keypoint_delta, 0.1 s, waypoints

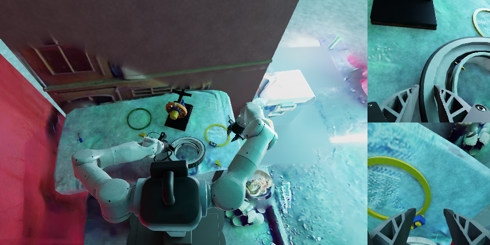R 291 1243 610, -30 94 -16, 48 0 -88, 42. L -82 1263 562, 40 82 40, 89 -24 -39, 21. Camera 1320, 0 86 50, 100 0 0

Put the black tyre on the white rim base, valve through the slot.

R501500500502500496496499503 L500496504489503504513497492
